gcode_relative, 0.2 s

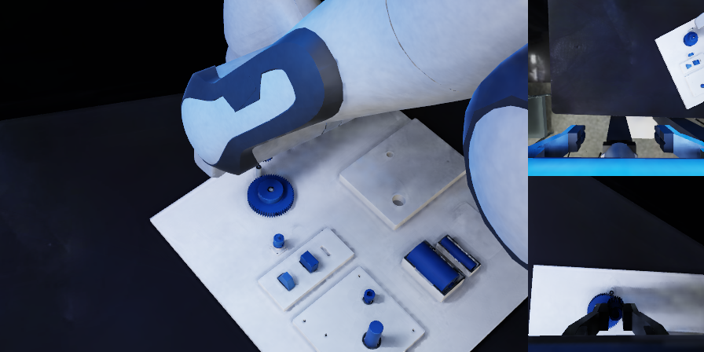R 615 -91 74, 2 1 -100, 50 -87 0, 14. L 321 258 307, -4 0 -100, 0 -100 0, 78. Camera 128 27 750, 54 -13 -83, -23 -97 0

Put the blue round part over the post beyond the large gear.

T1 G91 G1 X0.3 Y3.5 Z-4.8 A0.0 B-0.2 C0.6 S0.0
